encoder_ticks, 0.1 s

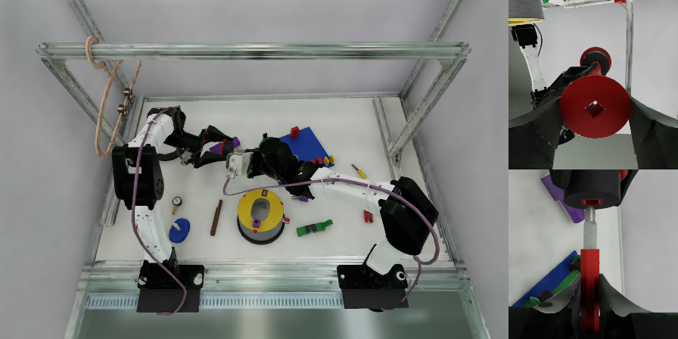R joints 51 93 64 2 7 -56, 345 38 200, 65 61 -46, 64 -11 76, 18. L joints -1 117 94 -76 62 -75, 364 129 197, -11 -87 -47, 99 -16 6, 65. Camera -167 16 969, 51 3 -86, -1 -100 -4
2629,3112,2777,2069,2131,1413,18,2033,3379,3117,1188,2751,1195,65

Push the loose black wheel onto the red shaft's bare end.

2629,3112,2777,2069,2131,1413,4,2028,3369,3111,1205,2735,1171,51
